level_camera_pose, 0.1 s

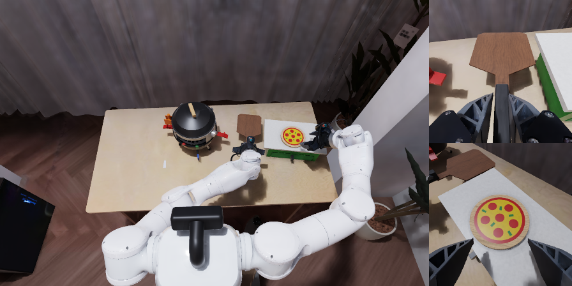R 427 1064 628, -44 77 46, 72 0 69, 73. L 155 1118 632, 9 65 76, 99 0 -12, 17. Camera 1224, -1 87 50, 100 1 0
R607766407456577546572500569073 L539779408509565576599500488017

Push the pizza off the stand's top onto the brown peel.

R606768407456577546572500569074 L539779408509565576599500488000
